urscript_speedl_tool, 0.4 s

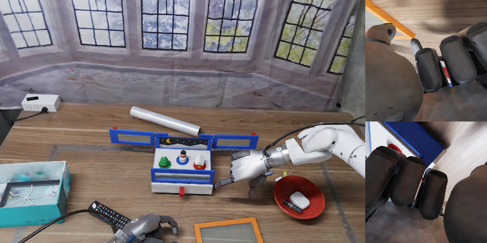R 194 833 575, -9 96 25, 97 14 -19, 90, tips -63 -110 235, -60 -220 235, -17 -140 136, 2 -141 135, 18 -144 125. L 3 879 424, 69 72 -5, -4 10 99, 27, tips -59 146 227, -58 181 227, -28 144 137, -6 148 132, 11 151 128. Camera 918, 2 69 72, 100 -3 0

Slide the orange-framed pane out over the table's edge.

speedl(in_tool([-0.094, -0.037, 0.071, -0.14, 0.04, -0.66]), a=5) # right
rq_move(0) # right
set_thumb([0.000, 0.000, 0.000]) # right
set_index([-0.001, -0.003, -0.001]) # right
set_middle([0.000, 0.000, 0.000]) # right
set_ring([0.000, 0.000, 0.000]) # right
set_little([0.000, 0.000, 0.000]) # right
speedl(in_tool([-0.029, -0.102, 0.006, 0.27, -0.44, -0.51]), a=5) # left
rq_move(177) # left
set_thumb([0.000, 0.000, 0.000]) # left
set_index([0.000, 0.000, 0.000]) # left
set_middle([0.000, 0.000, 0.000]) # left
set_ring([0.000, 0.000, 0.000]) # left
set_little([0.000, 0.000, 0.000]) # left
